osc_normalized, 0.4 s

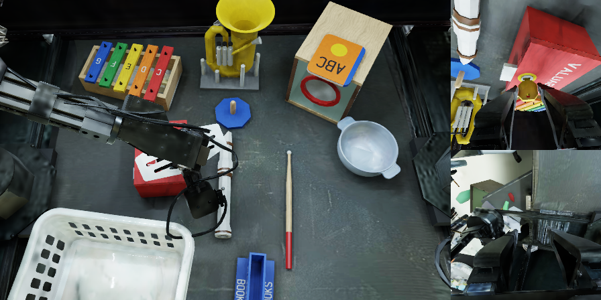R -260 -322 275, -25 1 -97, 97 2 -25, 41. L 51 110 99, 43 18 -88, -41 91 -2, 27. Camera -296 21 770, 45 -1 -89, -2 -100 -1

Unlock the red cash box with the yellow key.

[0.000, 0.000, 0.000, 0.000, 0.000, 0.000, -0.39, 0.004, -0.014, -0.005, 0.008, 0.008, 0.411, 1.00]
